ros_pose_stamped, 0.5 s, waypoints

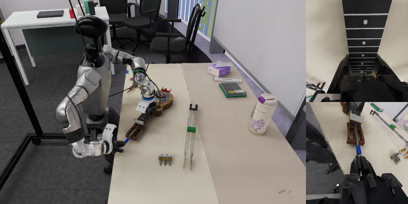R 136 -270 35, 58 63 -51, 81 -51 29, 3. L 246 -60 26, 0 -1 -100, -89 46 0, 44. Camera 257 -963 768, 1 81 -59, 100 -2 0
right_pose: {position: {x: 0.1356, y: -0.2705, z: 0.0348}, orientation: {x: -0.722, y: -0.481, z: -0.483, w: 0.118}}
right_gripper: {position: 0.0026}
left_pose: {position: {x: 0.2459, y: -0.0597, z: 0.0256}, orientation: {x: 0.522, y: -0.853, z: 0.003, w: 0.001}}
left_gripper: {position: 0.0440}

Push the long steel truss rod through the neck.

right_pose: {position: {x: 0.1557, y: -0.2303, z: 0.0382}, orientation: {x: -0.716, y: -0.487, z: -0.485, w: 0.124}}
right_gripper: {position: 0.0013}
left_pose: {position: {x: 0.2458, y: -0.0593, z: 0.0257}, orientation: {x: 0.519, y: -0.855, z: 0.003, w: 0.003}}
left_gripper: {position: 0.0286}
